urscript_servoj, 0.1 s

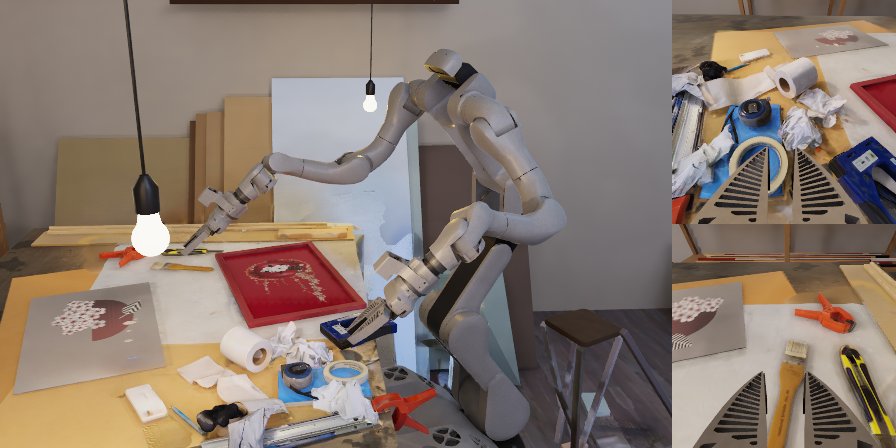R joints -19 1 1 -75 17 -57 -24, 777 -269 77, 71 -17 -68, -25 -97 -2, 50. L joints 72 37 -35 -115 -12 55 -48, 488 463 100, 69 -21 -70, -29 -96 0, 30. Camera 982 1685 855, -32 -88 -34, -94 34 0
servoj([-0.3237, 0.0145, 0.0150, -1.3037, 0.2973, -0.9874, -0.4275]) # right
rq_move(148) # right
servoj([1.2568, 0.6480, -0.6094, -2.0034, -0.2168, 0.9639, -0.8334]) # left
rq_move(190) # left

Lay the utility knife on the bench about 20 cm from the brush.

servoj([-0.3635, -0.0132, 0.0298, -1.3440, 0.2899, -0.9806, -0.3736]) # right
rq_move(144) # right
rq_move(187) # left
